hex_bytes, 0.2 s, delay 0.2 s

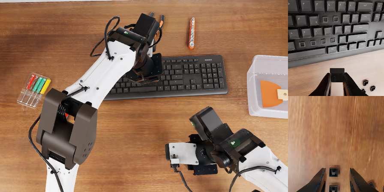R 129 819 130, -34 94 2, -8 -5 100, 27. L 39 798 367, 36 93 4, 93 -36 5, 15. Camera 897, 1 93 36, 100 -1 0

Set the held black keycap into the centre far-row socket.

7C07DA8DE87C74180FB8089681D878932813812E06
